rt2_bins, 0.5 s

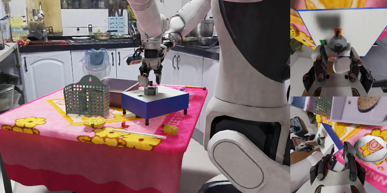R 508 -215 182, 22 67 -71, 38 -73 -57, 26. L 403 -33 139, 1 0 -100, -34 -94 0, 72. Camera -159 890 395, 52 -81 -28, -84 -54 0

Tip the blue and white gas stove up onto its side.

0 128 128 128 128 128 128 200 128 129 116 127 129 126 108
